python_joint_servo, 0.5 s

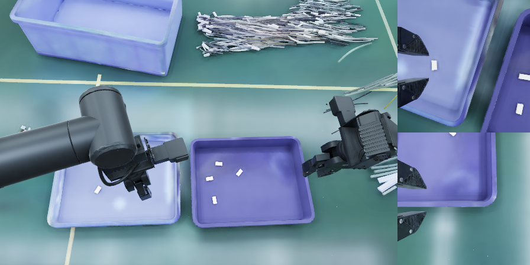R joints -81 -68 97 -85 -131 63 -32, 394 -364 99, 0 13 -99, 1 -99 -13, 36. L joints -73 31 -86 -104 75 87 4, 368 97 79, 0 -4 -100, -95 -31 2, 37. Camera 160 -8 872, 42 -5 -91, -3 -100 4
right.servo_j([-1.415, -1.186, 1.692, -1.490, -2.279, 1.096, -0.566])
right.gripper.move(0.036)
left.servo_j([-1.283, 0.533, -1.500, -1.816, 1.306, 1.517, 0.068])
left.gripper.move(0.037)

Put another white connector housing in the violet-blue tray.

left.servo_j([-1.342, 0.539, -1.621, -1.787, 1.400, 1.431, 0.145])
left.gripper.move(0.038)
